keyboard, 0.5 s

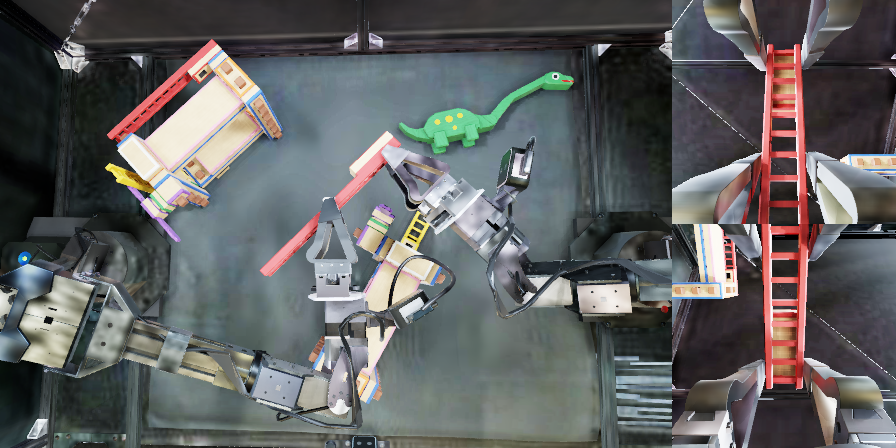R 39 544 138, -70 2 71, -1 -100 2, 31. L -34 543 74, 0 1 100, 0 100 -1, 30. Camera 862, -6 99 10, 100 6 0

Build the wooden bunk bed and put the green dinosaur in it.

R> x31 L> a1 r1 z23
